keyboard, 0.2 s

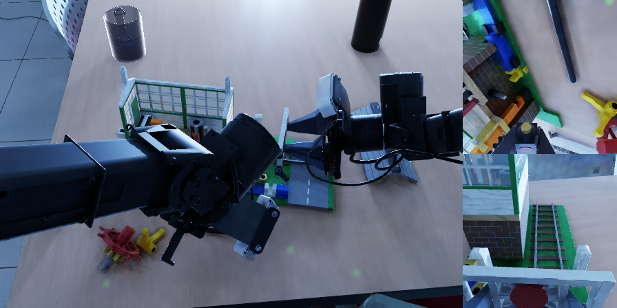R 96 532 557, -96 23 18, 18 1 98, 49. L -53 499 405, -13 77 62, -45 51 -73, 14. Camera 601, 0 72 70, 100 0 0

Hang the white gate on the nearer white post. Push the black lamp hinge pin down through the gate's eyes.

R> a8 f7 w6 j1 x42 L> d6 r8 w4 i3 q6 l5 x14
